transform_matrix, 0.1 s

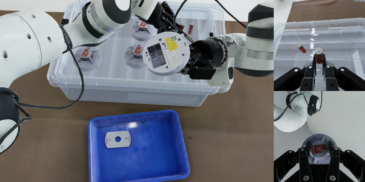R 338 -26 453, -55 71 45, -75 -65 11, 45. L 614 -77 265, 9 -75 -66, -99 -2 -11, 13. Camera 1 13 910, 50 4 -87, 7 -100 -1
right matrix: -0.369 -0.752 -0.547 0.338 0.277 -0.650 0.707 -0.026 -0.887 0.110 0.448 0.453; gripper: 0.045
left matrix: -0.070 -0.994 0.089 0.614 -0.666 -0.020 -0.745 -0.077 0.742 -0.112 -0.661 0.265; gripper: 0.013

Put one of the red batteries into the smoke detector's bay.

right matrix: -0.367 -0.752 -0.547 0.338 0.276 -0.650 0.708 -0.026 -0.888 0.109 0.446 0.453; gripper: 0.005
left matrix: -0.143 -0.986 0.088 0.580 -0.735 0.046 -0.677 -0.047 0.663 -0.161 -0.731 0.277; gripper: 0.000
